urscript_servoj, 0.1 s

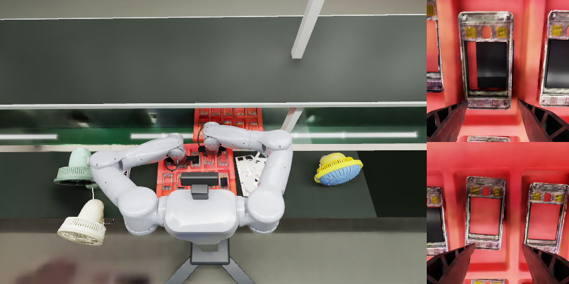R joints -12 -66 -15 -89 160 21 -69, 383 -24 71, 1 -1 -100, 3 -100 1, 45. L joints 25 -44 7 -102 -147 24 68, 339 141 32, 0 0 -100, 6 -100 0, 51. Camera -165 -48 1275, 47 1 -88, 0 -100 -1
servoj([-0.2160, -1.1587, -0.2550, -1.5583, 2.7898, 0.3682, -1.2053]) # right
rq_move(115) # right
servoj([0.4446, -0.7687, 0.1152, -1.7773, -2.5685, 0.4254, 1.1857]) # left
rq_move(99) # left

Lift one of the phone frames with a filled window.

rq_move(117) # right
servoj([0.4204, -0.7647, 0.1024, -1.7561, -2.5925, 0.4637, 1.1860]) # left
rq_move(92) # left
